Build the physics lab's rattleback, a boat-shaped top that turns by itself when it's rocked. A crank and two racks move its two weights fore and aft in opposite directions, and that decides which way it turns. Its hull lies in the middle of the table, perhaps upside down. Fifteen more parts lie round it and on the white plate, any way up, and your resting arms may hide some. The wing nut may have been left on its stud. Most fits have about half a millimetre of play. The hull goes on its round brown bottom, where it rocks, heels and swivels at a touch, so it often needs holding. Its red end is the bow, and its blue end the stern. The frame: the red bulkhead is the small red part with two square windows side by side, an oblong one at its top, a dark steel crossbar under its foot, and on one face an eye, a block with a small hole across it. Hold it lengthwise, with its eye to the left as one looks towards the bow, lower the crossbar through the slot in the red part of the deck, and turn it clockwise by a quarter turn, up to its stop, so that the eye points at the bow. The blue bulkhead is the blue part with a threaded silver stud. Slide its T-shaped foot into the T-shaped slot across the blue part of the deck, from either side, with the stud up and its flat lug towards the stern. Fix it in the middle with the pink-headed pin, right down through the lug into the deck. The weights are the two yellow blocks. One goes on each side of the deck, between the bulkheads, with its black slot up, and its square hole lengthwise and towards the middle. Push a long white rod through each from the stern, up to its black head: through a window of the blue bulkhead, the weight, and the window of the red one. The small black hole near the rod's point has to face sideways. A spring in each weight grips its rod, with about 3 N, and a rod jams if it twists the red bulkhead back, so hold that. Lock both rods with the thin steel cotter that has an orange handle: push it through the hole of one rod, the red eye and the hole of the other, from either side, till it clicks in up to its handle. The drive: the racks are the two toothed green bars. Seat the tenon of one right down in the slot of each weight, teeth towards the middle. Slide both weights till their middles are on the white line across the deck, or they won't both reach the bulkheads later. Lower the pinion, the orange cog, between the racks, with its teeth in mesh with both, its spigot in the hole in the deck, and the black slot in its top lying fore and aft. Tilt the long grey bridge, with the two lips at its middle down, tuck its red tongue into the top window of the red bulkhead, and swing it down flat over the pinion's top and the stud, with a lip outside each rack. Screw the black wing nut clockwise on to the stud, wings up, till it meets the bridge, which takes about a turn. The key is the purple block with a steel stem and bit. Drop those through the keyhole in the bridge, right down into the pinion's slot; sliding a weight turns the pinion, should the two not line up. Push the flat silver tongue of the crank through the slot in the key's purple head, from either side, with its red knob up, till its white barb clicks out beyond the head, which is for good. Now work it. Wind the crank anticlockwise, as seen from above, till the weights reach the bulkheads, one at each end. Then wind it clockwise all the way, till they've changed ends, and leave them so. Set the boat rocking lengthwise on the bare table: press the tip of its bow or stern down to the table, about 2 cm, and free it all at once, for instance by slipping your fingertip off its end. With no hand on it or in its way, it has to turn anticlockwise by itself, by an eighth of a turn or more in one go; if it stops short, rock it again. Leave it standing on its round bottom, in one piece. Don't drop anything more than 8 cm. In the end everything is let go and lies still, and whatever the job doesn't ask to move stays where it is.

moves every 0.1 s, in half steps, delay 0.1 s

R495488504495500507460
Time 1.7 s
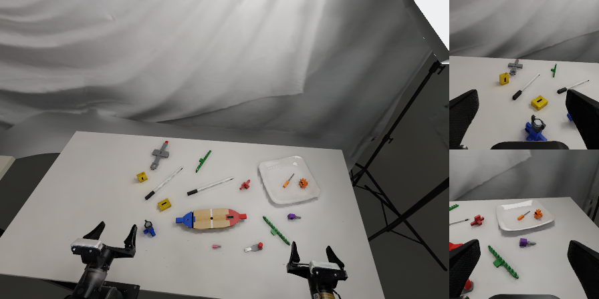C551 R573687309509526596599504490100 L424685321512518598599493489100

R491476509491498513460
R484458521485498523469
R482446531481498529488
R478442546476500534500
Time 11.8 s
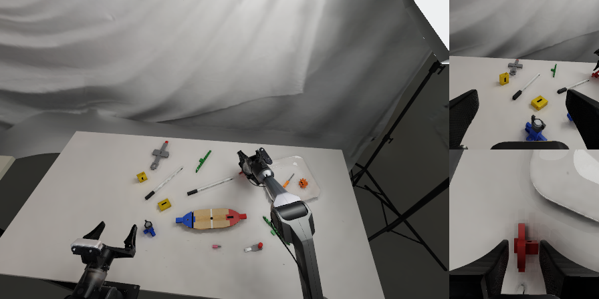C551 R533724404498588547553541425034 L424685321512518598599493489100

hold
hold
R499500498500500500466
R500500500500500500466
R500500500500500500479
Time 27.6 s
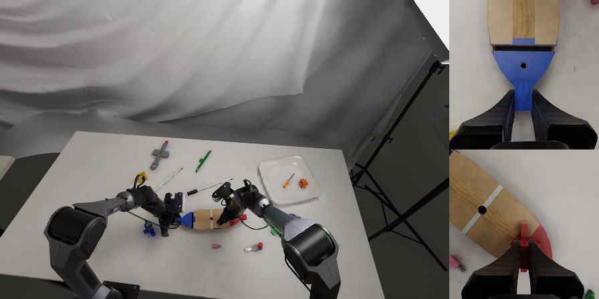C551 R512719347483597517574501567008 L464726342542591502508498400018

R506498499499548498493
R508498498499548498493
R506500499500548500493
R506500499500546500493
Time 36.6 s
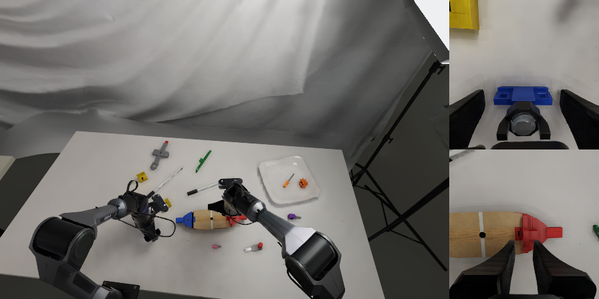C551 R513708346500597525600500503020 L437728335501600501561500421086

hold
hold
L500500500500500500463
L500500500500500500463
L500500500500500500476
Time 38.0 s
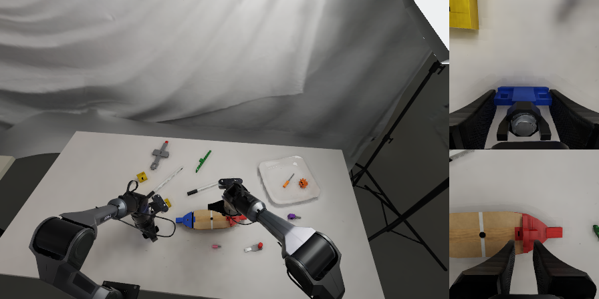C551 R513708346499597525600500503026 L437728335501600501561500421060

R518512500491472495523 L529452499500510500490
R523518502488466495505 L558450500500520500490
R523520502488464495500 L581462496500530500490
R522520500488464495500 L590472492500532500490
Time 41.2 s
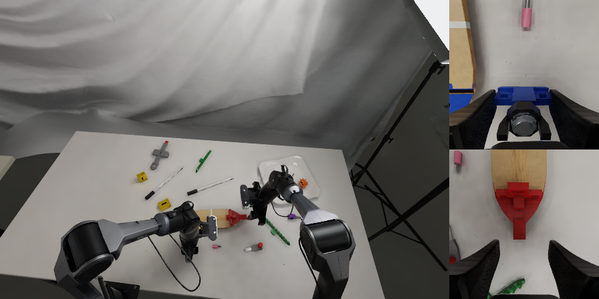C551 R531716348465594499494499600055 L479720319499600500508500400060

R504510489
R504510489
R504510489
R505510491
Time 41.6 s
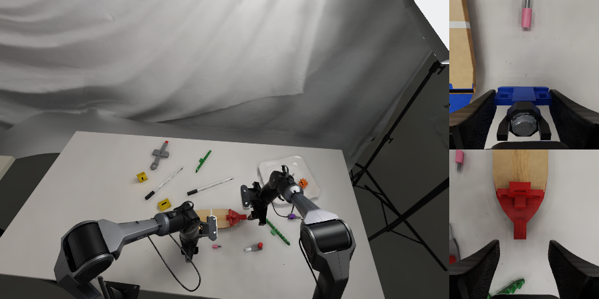C551 R531716348465593498493499600055 L479720319499600500508500400060

R505506496
R502502499
R500500500
hold
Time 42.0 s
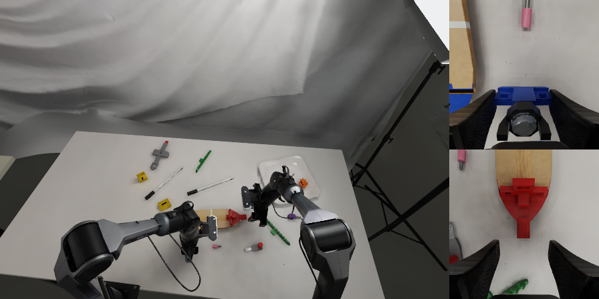C551 R531717347464593497494501600055 L479720319499600500508500400060

hold
R493510499502498499489 L497502508
R487522497503498501489 L497506517
R485532496503498501493 L495508522501500502490
R483534502 L497508526
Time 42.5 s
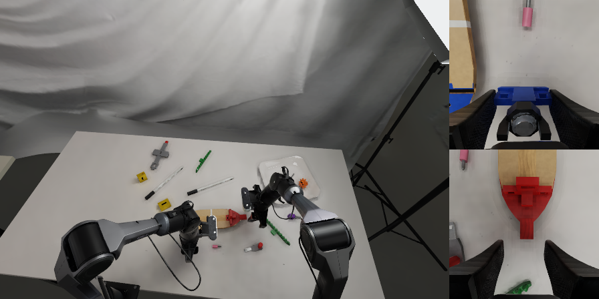C551 R531719346464593495493503600045 L479720320499600499508499400060

R487522506 L499506521
R487520506 L499506521
R487520506 L499506521501502502490
R487520506 L500506522
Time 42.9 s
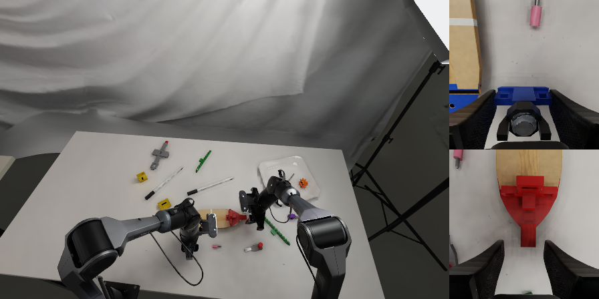C551 R529723345464593495493502600044 L479721322498600499509499400060

R490514507 L500504518
R492512506 L497502513
R492514506 L497502508
R489518505 L497502508
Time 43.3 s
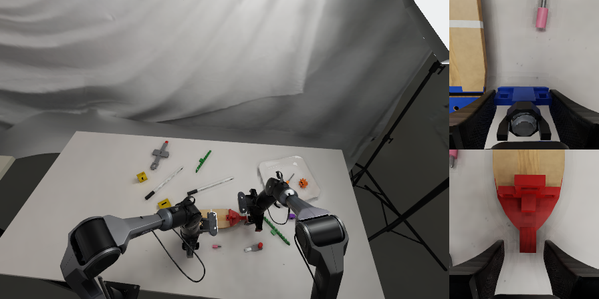C551 R529725346464593496493502600044 L479722323498600499510499400060

R489518505 L497502508
R492512506 L497502508
R494506505 L497500508
R495502507 L498500505
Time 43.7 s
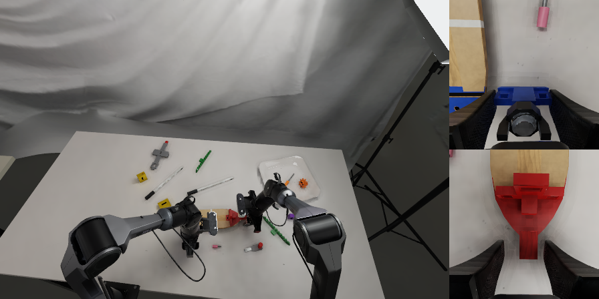C551 R528727345464593496493502600044 L479722323498600499509499400060

R495502507
R496502506
R496500506
R496500506
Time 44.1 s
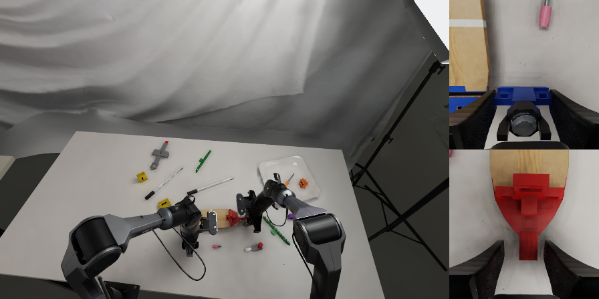C551 R527728346464593496493502600044 L478722324498600499509499400060

hold
hold
hold
R500500500500500500462
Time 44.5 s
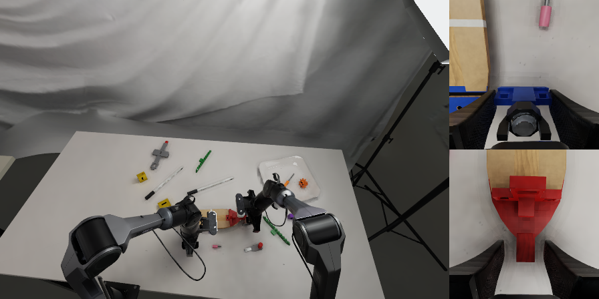C551 R527728346464593497493500600044 L478722324498600499509499400060

R500500500500500500462
R500500500500500500476
R500500500500500500490
R500500500500500500489
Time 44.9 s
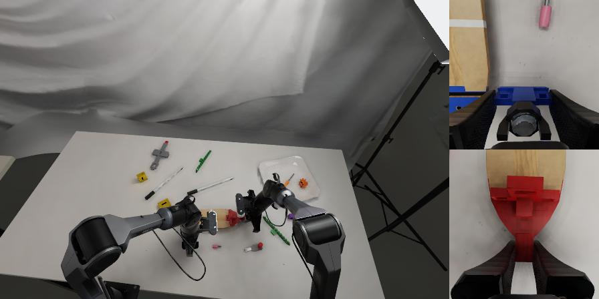C551 R527728346464593497493500600018 L478722324498600499509499400060

R500500500500500500489
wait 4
L501500506
L499498512
L499496516
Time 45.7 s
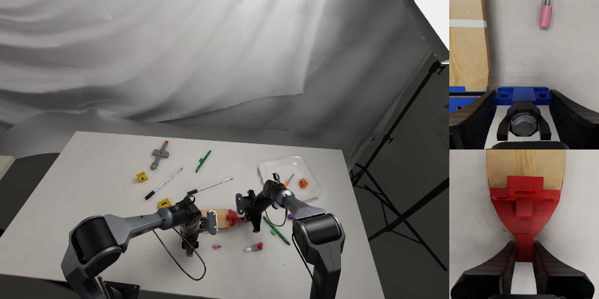C551 R527728346464593497493500600018 L479722324498600499509499400060

L499496512
L498498505
hold
hold
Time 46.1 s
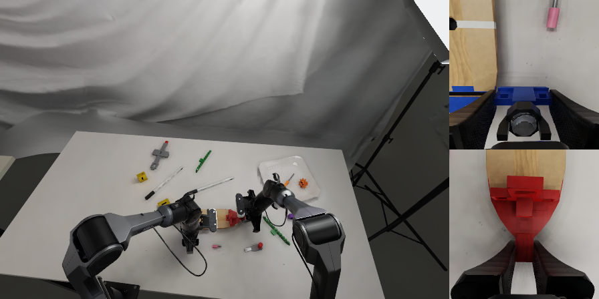C551 R527728346464593497493500600018 L478722326498600499509499400060

hold
L498500501
L497500504499502503490
L500500504
L500500504
L500500504
L500498504
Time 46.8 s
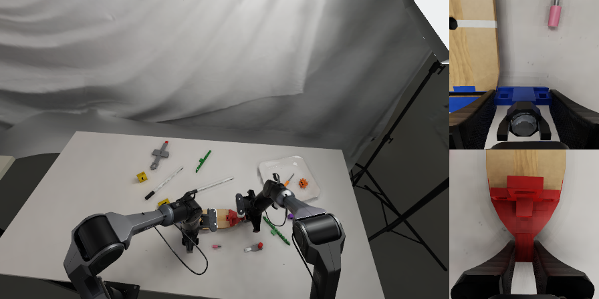C551 R527728346464593497493500600018 L478722327497600499508499400060

L500498504
L501498506
L502498508
L500498509
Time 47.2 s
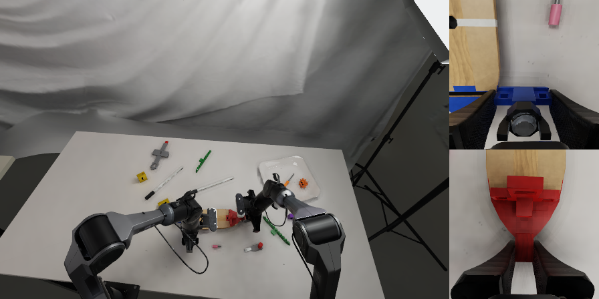C551 R527728346464593497493500600018 L478722327496600498508499400060

L502498508
L502498508
L503496510
L502496513
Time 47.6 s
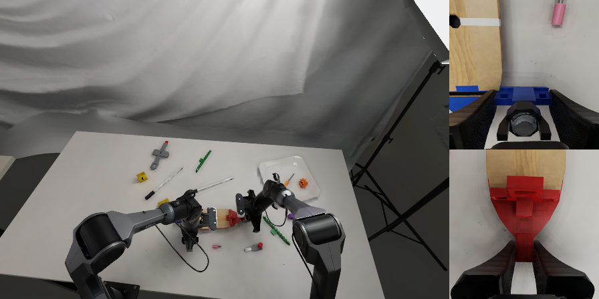C551 R527728346464593497493500600018 L478722328496600498508498400060

L501496515
L502496517
L501496515
L502496513
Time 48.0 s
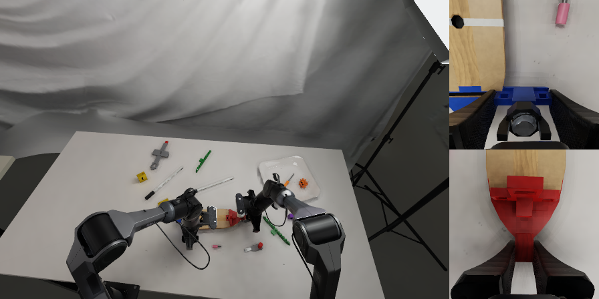C551 R527728346464593497494500600018 L478722329496600498507498400060

L503496510
L503496510
L503496510
L503496510
L502496508
L503498505
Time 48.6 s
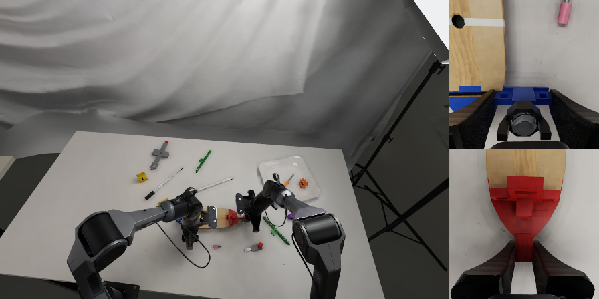C551 R527728347464593498494500600018 L478722329496600498507498400060

L502498504
L500500500500500500490
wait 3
L501500506
L501498511
L501498515502500499490
L501498520
R498500496 L499496521504500498490
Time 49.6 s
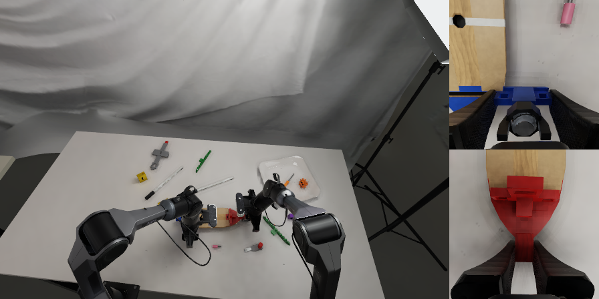C551 R527728347464593498495500600018 L478722330496600497508497400060

R499500494 L500496522
R499500494 L499496530504500498514
R498500492498494501490 L500496536
R497500490498494501490 L498496541504502498496
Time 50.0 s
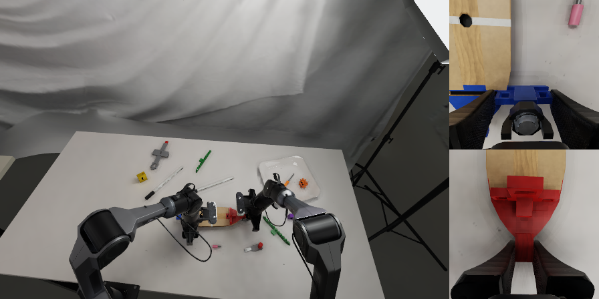C551 R527728348464593499495499600018 L478721334497600498508499400067

R498500492 L498504528501502502489
R498500496496504500490 L496508511499504503494
R499502498496506500490 L497508508
R499502498497506499490 L499508507
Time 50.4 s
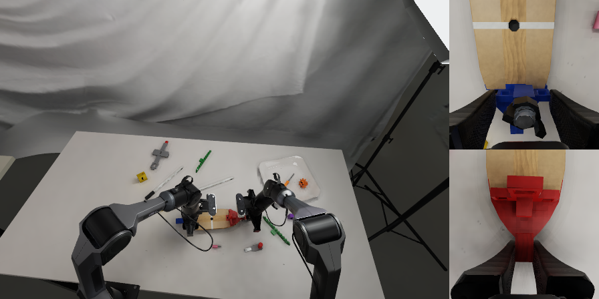C551 R527728347464593498491499600018 L477720340498600502509502400061

L500508509
L498510505495502503500
L497510504495502503500
L495508504495502503500
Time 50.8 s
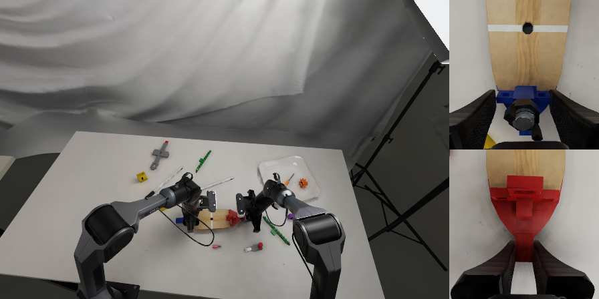C551 R527728346464593497493501600018 L478720344499600502508503400061

L496508500495502503500
L497508495494502505500
L498510487494502505500
L499510485493502504500
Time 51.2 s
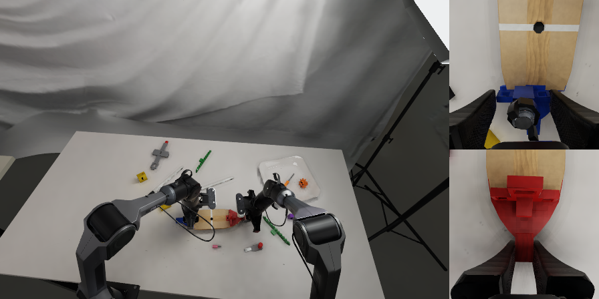C551 R527728346464593497493501600018 L477720346499600502508502400061

L499510485495502503500
L499510485495502503500
L497508486
L498506487
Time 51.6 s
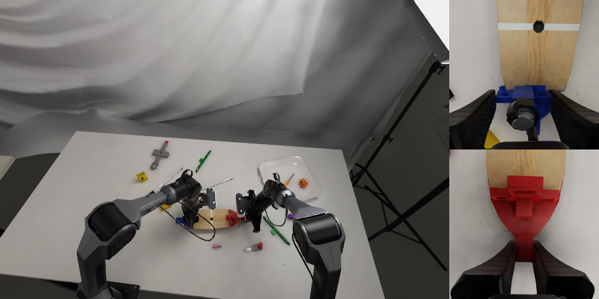C551 R527728346464593497493501600018 L477721346498600502508502400061

L497506490
L498504492
L501504493
L500502496
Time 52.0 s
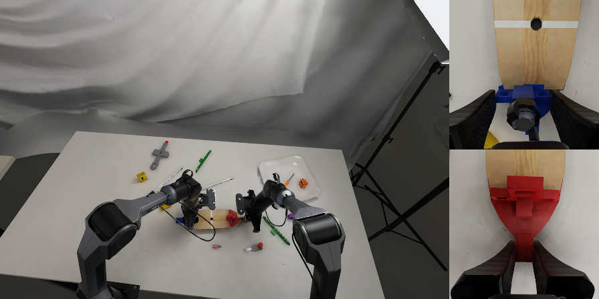C551 R527728346464593497493500600018 L477721346498600501508501400061

L500502496
hold
hold
hold
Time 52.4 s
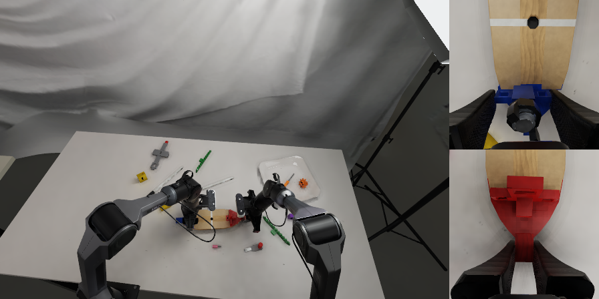C551 R527728346464593497493500600018 L477721345497600500507500400061

hold
L505498496
L506498490
L505500488
L505498487
L505496487
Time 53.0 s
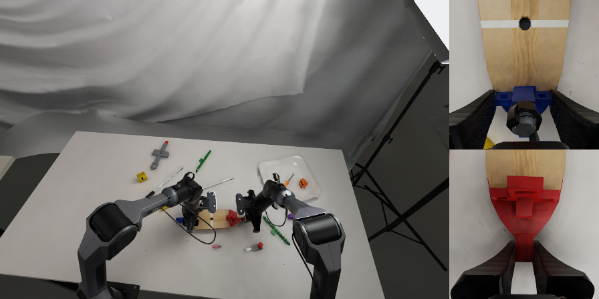C551 R527728346464593497493500600018 L477722343496600499506499400061

L505492493
L506490499505498496500
L504492503505498496500
L504492505505498496500
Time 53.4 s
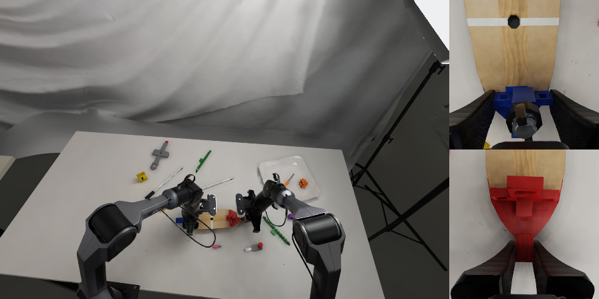C551 R527728346464593497493500600018 L477723341495600498506498400061

L505490506505498496500
L505490506
L505492506
L503494505
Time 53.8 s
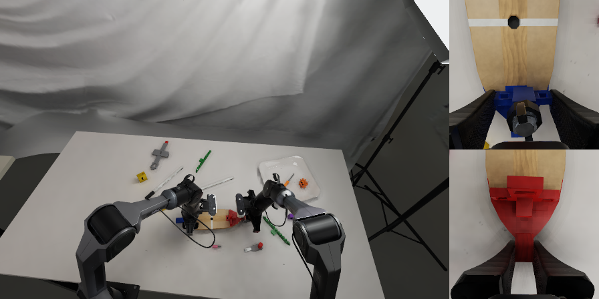C551 R527728346464593497493500600018 L477722341496600499507499400061

L502496504
hold
hold
hold
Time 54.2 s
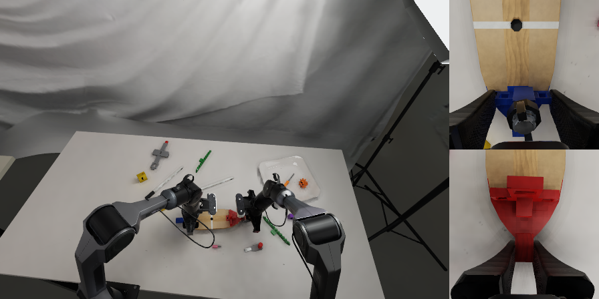C551 R527728346464593497493500600018 L477721341497600500507500400061

hold
L499500507
L495500513
L495500516
L496500515
L499500512
L502502508
L501502506
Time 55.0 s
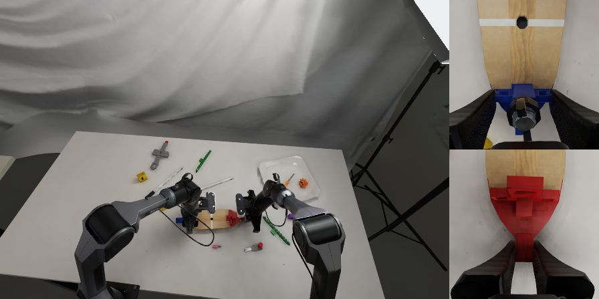C551 R527728346464593497493500600018 L477721342498600500508500400061

L501502506
L501502506
L500502504
L499504503
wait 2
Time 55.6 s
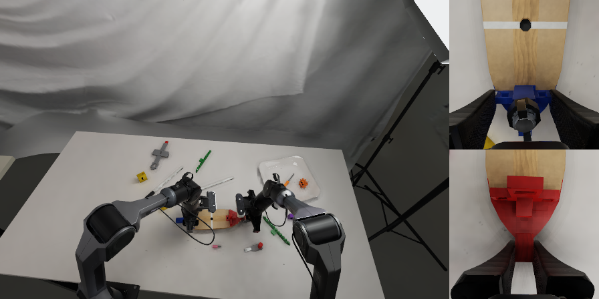C551 R527728346464593497493500600018 L477721343498600500507501400061

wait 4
L503500496
L505500493
L504500494
L502500495
L502500495
L502500495
L502500495
L502500495
L500500496
hold
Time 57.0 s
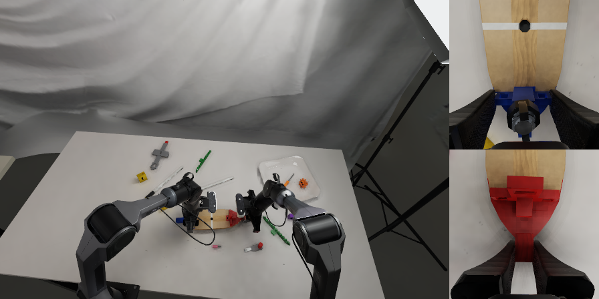C551 R527728346464593497493500600018 L477721343498600500507500400061

hold
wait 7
L501498497
L502498495
L501498497
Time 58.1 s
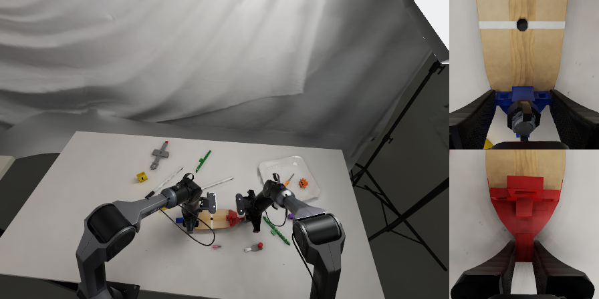C551 R527728346464593497493500600018 L477722342497600500507500400061

hold
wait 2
L500490500500502500506
L498480501500504500506
L499472503500506500500
